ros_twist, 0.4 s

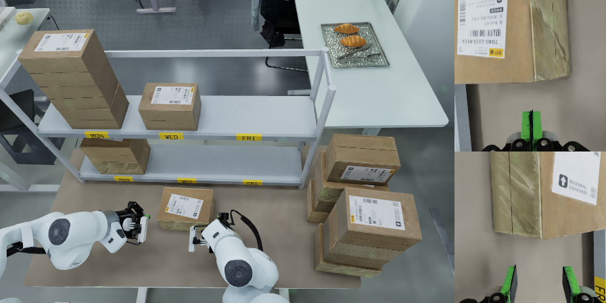R 378 -120 91, 64 23 -74, 76 -6 64, 45. L 404 156 96, 44 -38 -82, -87 6 -49, 0. Camera -7 -210 1118, 56 6 -82, 2 -100 -6

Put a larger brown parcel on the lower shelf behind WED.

right_twist: {linear: {x: 0.055, y: 0.015, z: -0.065}, angular: {x: 0.00, y: 0.00, z: 0.00}}
right_gripper: {position: 0.046}
left_twist: {linear: {x: 0.041, y: -0.022, z: -0.074}, angular: {x: 0.00, y: 0.00, z: 0.00}}
left_gripper: {position: 0.000}
